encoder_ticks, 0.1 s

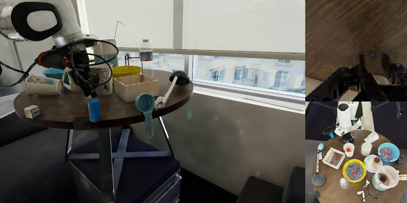R joints 7 -24 -14 -153 -6 144 -3, 442 -48 23, 22 2 -98, -2 100 2, 34. Camera 55 -603 234, 76 54 -36, 57 -82 -3
2122,1776,1889,303,1979,3682,2012,34

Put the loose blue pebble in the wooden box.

2106,1773,1898,299,1957,3681,2042,34
